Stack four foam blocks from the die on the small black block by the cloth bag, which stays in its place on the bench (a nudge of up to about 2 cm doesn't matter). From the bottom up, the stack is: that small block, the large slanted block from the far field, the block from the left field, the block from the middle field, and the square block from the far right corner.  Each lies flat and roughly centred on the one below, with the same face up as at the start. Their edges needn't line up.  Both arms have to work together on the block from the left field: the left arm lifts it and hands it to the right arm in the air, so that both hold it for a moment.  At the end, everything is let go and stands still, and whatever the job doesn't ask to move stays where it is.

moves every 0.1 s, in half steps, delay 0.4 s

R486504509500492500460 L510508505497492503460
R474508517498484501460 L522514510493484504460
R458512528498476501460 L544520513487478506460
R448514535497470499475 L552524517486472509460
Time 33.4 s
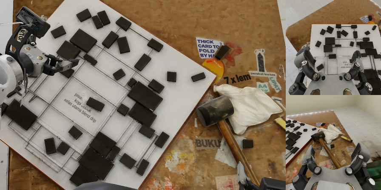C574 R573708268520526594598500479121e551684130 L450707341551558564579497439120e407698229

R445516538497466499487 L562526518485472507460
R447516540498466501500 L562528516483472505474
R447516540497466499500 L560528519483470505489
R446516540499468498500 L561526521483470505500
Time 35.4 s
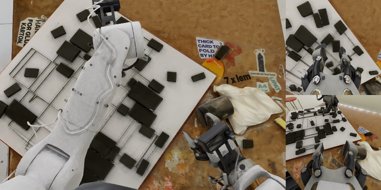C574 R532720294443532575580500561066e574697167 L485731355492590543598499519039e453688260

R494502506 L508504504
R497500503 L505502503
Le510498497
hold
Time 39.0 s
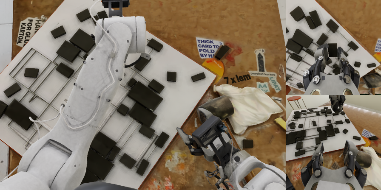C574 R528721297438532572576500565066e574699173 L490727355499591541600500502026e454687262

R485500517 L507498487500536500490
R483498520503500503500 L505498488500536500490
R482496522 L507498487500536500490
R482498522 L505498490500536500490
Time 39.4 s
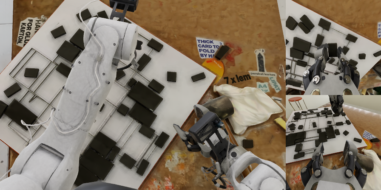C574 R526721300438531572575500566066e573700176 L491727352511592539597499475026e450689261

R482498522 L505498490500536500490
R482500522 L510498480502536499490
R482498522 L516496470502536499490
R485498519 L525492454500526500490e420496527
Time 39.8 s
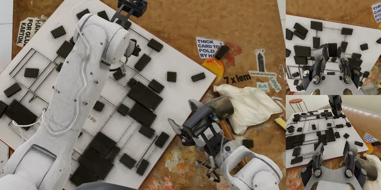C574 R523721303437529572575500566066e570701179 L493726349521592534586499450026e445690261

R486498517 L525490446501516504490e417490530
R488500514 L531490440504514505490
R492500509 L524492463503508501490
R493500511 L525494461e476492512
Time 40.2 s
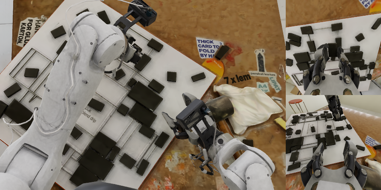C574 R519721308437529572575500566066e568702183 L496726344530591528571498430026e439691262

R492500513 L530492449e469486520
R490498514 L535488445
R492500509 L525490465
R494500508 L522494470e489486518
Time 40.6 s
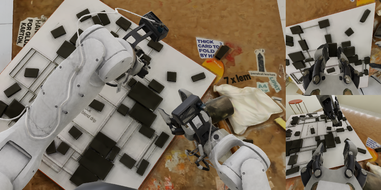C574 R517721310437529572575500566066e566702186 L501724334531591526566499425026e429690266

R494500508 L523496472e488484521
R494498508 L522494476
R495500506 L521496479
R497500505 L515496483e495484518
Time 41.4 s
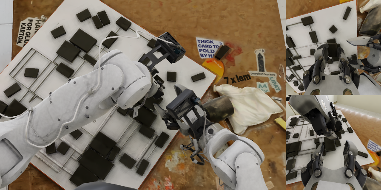C574 R514721313437529572575500566066e565703189 L511722320531591526566499425026e424686270

R499498504 L511496488e491476526
R499498504 L506496498
L504496499
Le499492509
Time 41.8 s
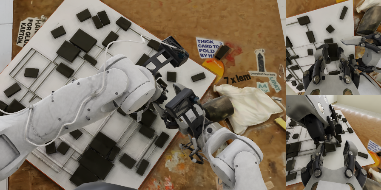C574 R514721314437529572575500566066e564703190 L513722317531592526566499425026e423684273

Le498492507
L501498504
L503498501
hold
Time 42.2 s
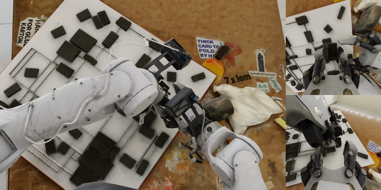C574 R513721314437529572575500566066e564703190 L513722316531592526566499425026e422681276

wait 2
R497500505
R495500510501500502500
R496500508501500502469
R499498503503500501469
R498498501502500499479
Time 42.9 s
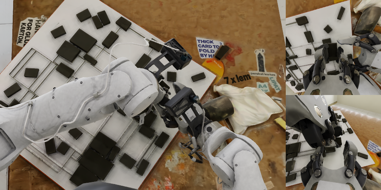C574 R513721314437529572575500566066e564703190 L514722316531591526566499425026e421681276

R497500499500500500492
R499500498500500500492
R499498498500500500492
hold
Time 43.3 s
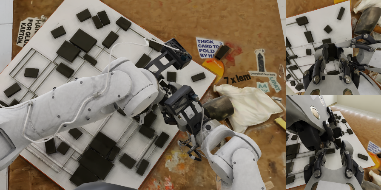C574 R513721316437528572575500566043e564703191 L514722316531591527566500425026e421681276

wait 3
L501500502500500500514
L501500502500500500513
L500478500500500500510e493472525
L502454499e492458536
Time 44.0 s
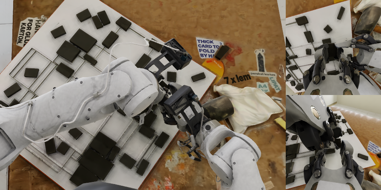C574 R513721315437529572576500566043e563703191 L514722316531591526566499425026e421680277

R514502485 L491460518504500501496
R526502471 L482484522
R547500462497492497490 L465498530499502503500
R557496461494484494490 L456498535499504503500e458462520
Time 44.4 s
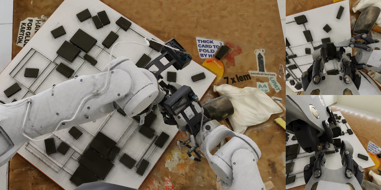C574 R513720315437528572575500566043e564703191 L514719316531592525566499425038e420678278

R566494469493486492490 L455498535499504503500e454456521
R565492473493482490490 L441502533500510506500
R566492475492476488490e579454517 L434506523495514506500
R558494486494482489490e576452520 L441506519495510506500
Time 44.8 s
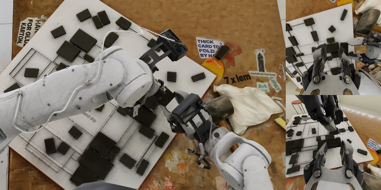C574 R518720309434530568572501570043e569701187 L509716320531592525565499424035e417674281

R560498483493480485490 L442508514497512505500e453464504
R563500474491474486490 L433510508496518508500e449458504
R558498486496484487490 L441506512499512509500
R557502486496484487490e582408527 L448506508496512508500
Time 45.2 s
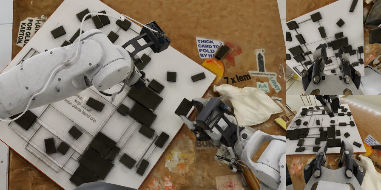C574 R530719303426537556561501579043e581695188 L498716325529593521559500419035e407667283

R559502475494474487490e612348542 L439510507494516508500
R571508480493480483490e589356541 L447508511498510507500e468468499
R579506477494480481490e565348553 L450508507497510505500e470466499
R581504472493474479490 L441508506496516508500
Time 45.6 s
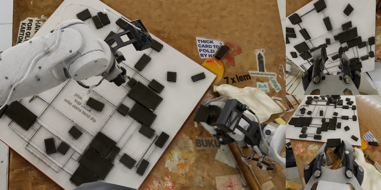C574 R539718298422545543548500588043e591685192 L487718327527595516550500414035e399661283

R569502478496478482490e521368560 L449508510498512507500
R583500476495476478490e503372564 L452508509498510507500
R591500476497474476490 L447508506498514507500
R567498485498482482490 L454506506498510507500e480474498
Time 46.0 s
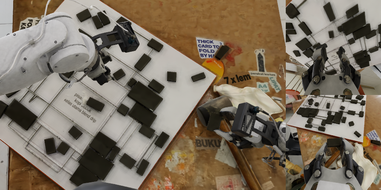C574 R548719293419551529534501594043e606660201 L476720328524596510541499409035e393657283

R558512484499482484490 L456506506498510507500e483474499
R560524477499476484490 L450506507498514507500
R551522484500482487490 L456506508497508505500
R530538495500492494490 L458506505497508505500
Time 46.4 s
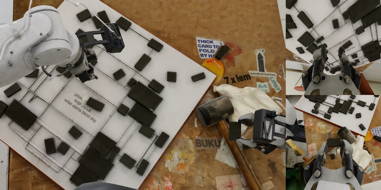C574 R561719288422561513517500599042e607639212 L466721329521598507533500405035e389654281

R517562495499494496490e473518542 L451508505498514507500
R510552493e476510537 L462506506500508506500
R509546495 L462506506499508504500
R504546501 L453506504498514507500e486478496
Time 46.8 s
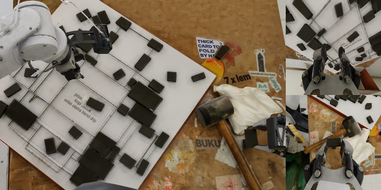C574 R571723284426567503504499600042e604637218 L457722330517598504525500403035e386650280

R499542498 L442508508499512509500e486476494
R501528497 L448508508500512506500
R503514501e488500516 L450508507500512506500
R503508501e488492516 L451510505500510506500
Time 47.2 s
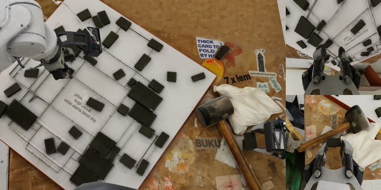C574 R573733283427568501502500600042e600640223 L449724331513599502517499401035e384648279

R504504501501498496514 L458512505500510506500
R505500503 L459512502498510507500
L463512501497510505500
R501498502500500500491 L461514504499508504500
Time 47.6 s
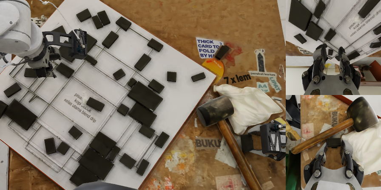C574 R572738283427568501502500600042e598644226 L439725333508600501507500400035e381645278

R501498502500500500504 L465516503499506504500
R501500502500500500505 L469516501499506504500
R502498499500500500506e492488513 L475516500499506504500e498490501
R500498500e490486514 L477518499499506504500e498490501
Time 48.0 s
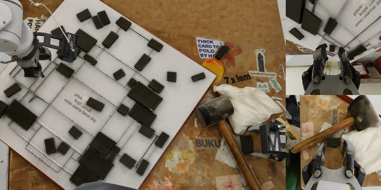C574 R572738283427569501501500600053e597643227 L431727334504600500500500400035e380645276

R501478497 L478514503501506504500
R498456501 L482512502
R501446504 L487510498498502501500
R503454501 L491508499
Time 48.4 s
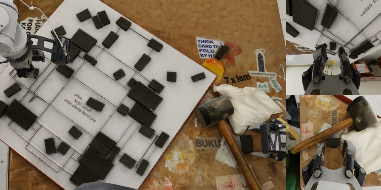C574 R573738283427569501502500600057e597641228 L426731334502600500495500400035e379644276

R502464499 L494504500
R502472499e492464507 L497504499
R502478499e489468512 L497504499
R504484499 L497504497501502502500
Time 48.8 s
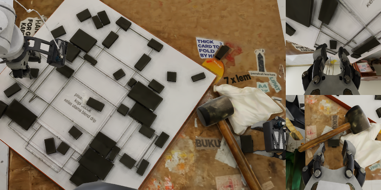C574 R572730283427569501501500600057e598635227 L423732335500600500493500400035e378644276

R502484499 L497504497e502486506
R500484500 L499502496e502486506
R502486499 L494498502
R504486501e487476512
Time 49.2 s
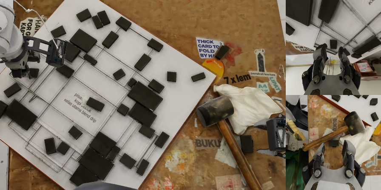C574 R572725283428569500501500600057e598630227 L422733335500600500493500400035e378644276

R504490499e484478516
R504496499
hold
hold
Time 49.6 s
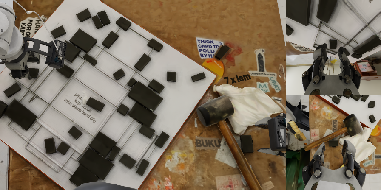C574 R572722283427569501501500600057e598628226 L422733335500600500492500400035e379642276

hold
hold
hold
hold
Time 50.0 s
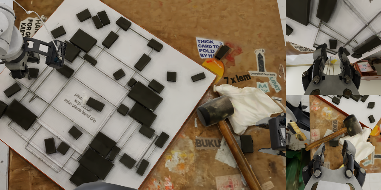C574 R572721283428569500501500600057e596625228 L421733335500600500492500400035e378642276

hold
hold
R500520500
R499540498
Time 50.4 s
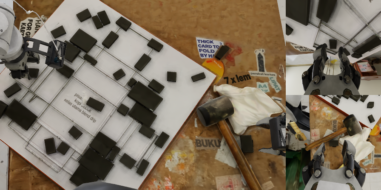C574 R572721283427569501501500600057e596625228 L421733335500600500492500400035e378642276

R498564494
R497574497500498500500
R497552497
R497540497
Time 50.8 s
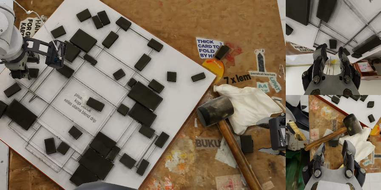C574 R573723283427569501501500600057e595627229 L421733335500600500492500400035e378642276

R498540501
R497538497
R497526497
R498512501500500500480
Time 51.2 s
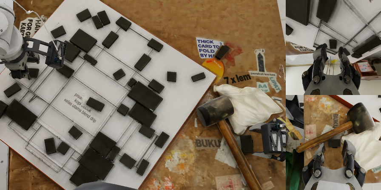C574 R572735283427569500500500600057e594636231 L421733335500600500492500400035e378642276

R501504502500500500480
R501500502500500500486
R500502500500500500492
R500502500500500500492
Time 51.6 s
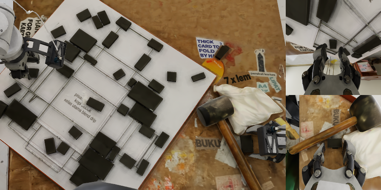C574 R572740282427569500500500600053e593641232 L421733335500600500492500400035e378642276

R500502500500500500492
R502496499
R500492500
R507494502
R516498503
R513504502
R504508501
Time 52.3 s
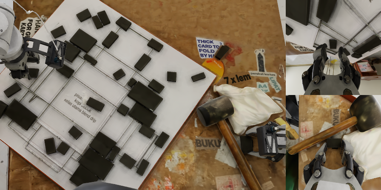C574 R571740282427569500500500600045e592641232 L421733335500600500492500400035e378642276

R499506498
R499504498
R502502499500500500514
R502502499
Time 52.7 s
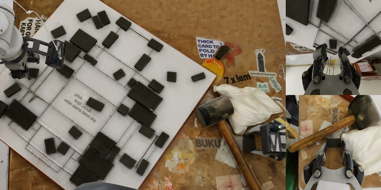C574 R573740283427569500500499600045e592642232 L421733335500600500492500400035e378642276

R500502500500500500508
hold
hold
hold
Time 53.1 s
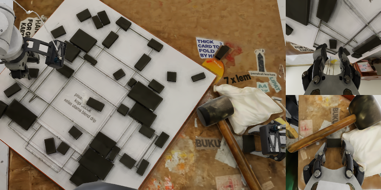C574 R573741283427569500500500600051e592643233 L421733335500600500492500400035e378642276

hold
R500498500
hold
R500484500
R502472499
R503448501
R502432499
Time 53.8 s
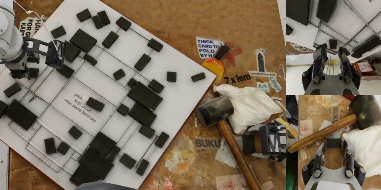C574 R573741283427569500500500600056e592642232 L421733335500600500492500400035e378642276

R503418501
R503414501
R503448501
R502482499
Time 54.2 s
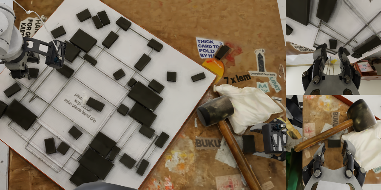C574 R573734283427568500500500600056e594636231 L421733335500600500492500400035e378642276

R500500494
Re495494506
Re494494506
hold
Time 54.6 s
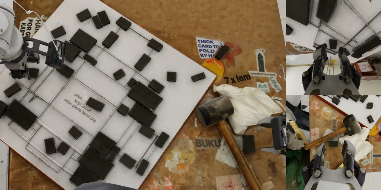C574 R573721283427568501500499600056e595626229 L421733335500600500492500400035e378642276

hold
hold
hold
hold
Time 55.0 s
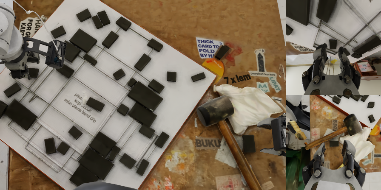C574 R573721283427569500500500600056e595625229 L421733335500600500492500400035e378642276

hold
hold
L497510499
L495518497
L496526495498498501500
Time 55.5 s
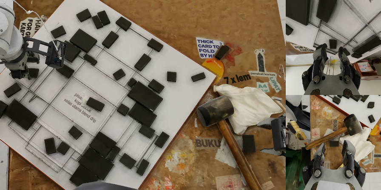C574 R573721283427569500500500600056e595625229 L421733335500600500492500400035e378642276

L499528496
L501522497
L501514497
L502508499500500500477
